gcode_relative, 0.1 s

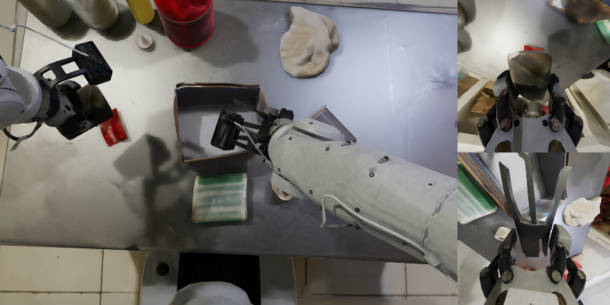R 409 -97 169, 31 10 -95, 92 -28 27, 68. L 433 282 203, 10 -14 -99, -80 -60 0, 59. Camera 299 2 861, 9 -2 -100, 2 -100 2

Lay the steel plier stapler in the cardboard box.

T1 G91 G1 X5.7 Y11.9 Z0.2 A-0.2 B-0.6 C4.2 S26.6
T2 G91 G1 X0.0 Y0.0 Z0.0 A0.0 B0.0 C0.0 S18.0
